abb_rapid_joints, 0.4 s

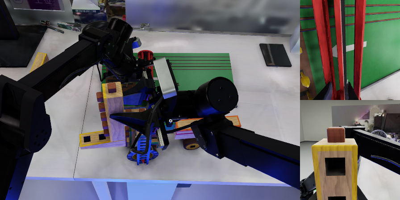R joints 33 103 61 71 -69 25, 258 63 296, -26 95 17, 96 27 0, 31. L joints -22 137 125 -48 20 -29, 517 36 70, 27 -48 -83, -3 -87 49, 16. Camera -1 -2 701, 57 1 -82, 8 -100 4
T_ROB_R: MoveAbsJ [33.4,103.2,60.7,71.3,-69.4,25.4], vmax, fine, tool0;
T_ROB_R: g_MoveTo 31.2;
T_ROB_L: MoveAbsJ [-21.5,137.4,125.2,-47.8,19.7,-29.1], vmax, fine, tool0;
T_ROB_L: g_MoveTo 16.0;

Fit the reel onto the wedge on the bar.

T_ROB_R: g_MoveTo 0.0;
T_ROB_L: MoveAbsJ [-21.6,136.9,124.1,-46.3,19.9,-29.4], vmax, fine, tool0;
T_ROB_L: g_MoveTo 0.0;
